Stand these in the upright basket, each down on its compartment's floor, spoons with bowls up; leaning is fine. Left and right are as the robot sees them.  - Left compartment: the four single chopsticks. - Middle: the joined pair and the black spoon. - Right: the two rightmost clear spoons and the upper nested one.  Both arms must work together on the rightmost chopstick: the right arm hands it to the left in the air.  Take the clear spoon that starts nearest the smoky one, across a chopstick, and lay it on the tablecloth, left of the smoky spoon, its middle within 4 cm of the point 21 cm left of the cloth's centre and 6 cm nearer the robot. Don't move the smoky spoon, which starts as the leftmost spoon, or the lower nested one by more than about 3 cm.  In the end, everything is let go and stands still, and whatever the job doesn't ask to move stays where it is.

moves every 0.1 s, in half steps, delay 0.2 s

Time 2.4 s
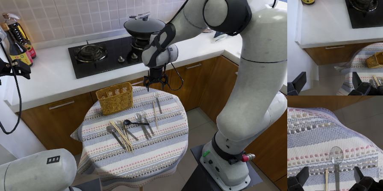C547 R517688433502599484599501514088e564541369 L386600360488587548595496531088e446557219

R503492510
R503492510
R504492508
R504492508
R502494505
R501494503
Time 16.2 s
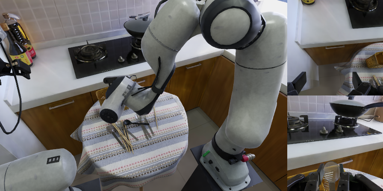C547 R472658421506538592599488498033e547541352 L386600360488587548595496531088e446557219

R498518499
R497512501
R497508503
R497502503
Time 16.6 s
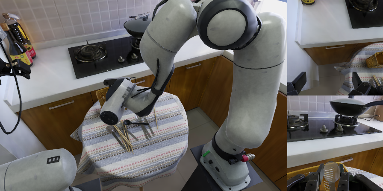C547 R472660421506538592599488498033e545542352 L386600360488587548595496531088e446557219

R497498503
R497498501502502501514
R497498501500502500510
R497498501500502500510
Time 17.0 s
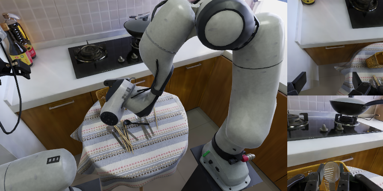C547 R472661421507538592599488498033e545543353 L386600360488587548595496531088e446557219

hold
hold
hold
hold
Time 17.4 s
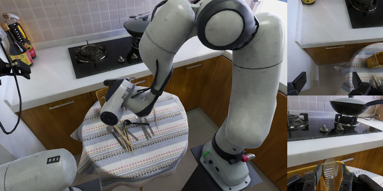C547 R471661421506538592599488498043e545543353 L386600360488587548595496531088e446557219

hold
hold
hold
hold
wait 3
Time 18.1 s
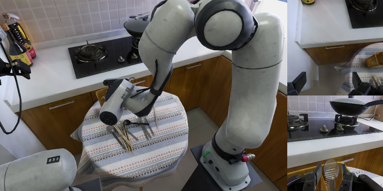C547 R471661421507538592599489497043e544543353 L386600360488587548595496531088e446557219

hold
R501482485
R500464472
R498442448496494492500
R500422432490488486500
R506430432485478477500
R514448439478470473500
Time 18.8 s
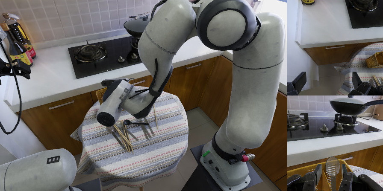C547 R470659417508539592599487497043e546542351 L386600360488587548595496531088e446557219

R527474452473466469500
R534492461472464466500
R535504468472464466500
R535510470470464465500
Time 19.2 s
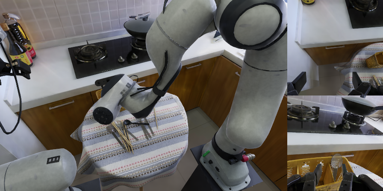C547 R467653407502549587596474512043e553536345 L386600360488587548595496531088e446557219

R533514470470464465500
R528514470472464466500
R528516470472464466505
R528516470472464466505
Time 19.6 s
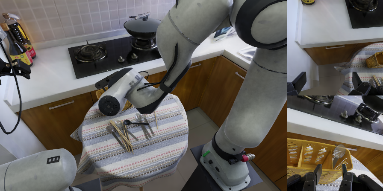C547 R469656402497562579586461533043e559533342 L386600360488587548595496531088e446557219

R526518469471464468505
R526518469471464468500
R526518469471464468500
R526518471471464468500
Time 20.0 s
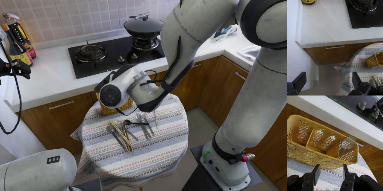C547 R470660397497573568570453553048e561532342 L386600360488587548595496531088e446557219

R524518471471464470500
R521520472473464470500
R519520473473464470500
R517524472473464470500
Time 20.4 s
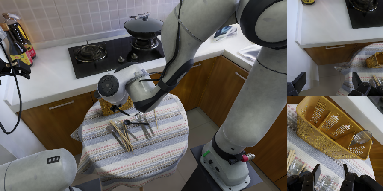C547 R472665392502583555551452571048e562532342 L386600360488587548595496531088e446557219

R512526473471464470500
R508530473471464470500
R505532476471466468500
R502532477470466467500
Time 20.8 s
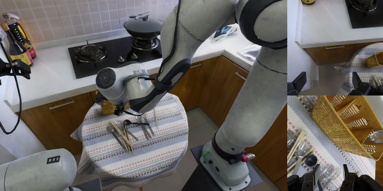C547 R475669386507590543529457585048e561533343 L386600360488587548595496531088e446557219

R500534477470466467500
R498534478470466467500
R498534478470466467500
R498534478470466467500
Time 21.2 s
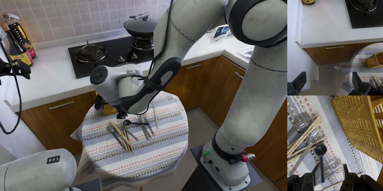C547 R477673381517593532506467594048e557535346 L386600360488587548595496531088e446557219

R498534478470468467500
R497536480470468467500
R493542491469470469500
R487546500472474472500
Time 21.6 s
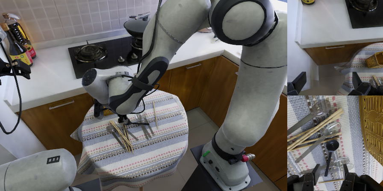C547 R478678377528593524487479597048e552538351 L386600360488587548595496531088e446557219

R485544507477480481500
R484538515485488488500
R486528520491492495500
R488516527497494497500
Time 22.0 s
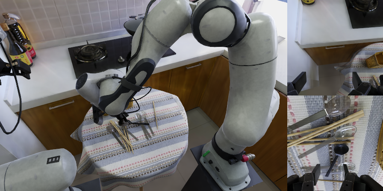C547 R478685375540590515471497596048e543546359 L386600360488587548595496531088e446557219

R490510533
R492504533
R492506533
R491508535504496501500
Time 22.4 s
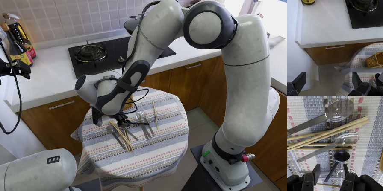C547 R477689375542590512470502595048e540550362 L386600360488587548595496531088e446557219

R492508533504496501500
R492506531504494501500
R493504529504494501500
R494502528506494502500
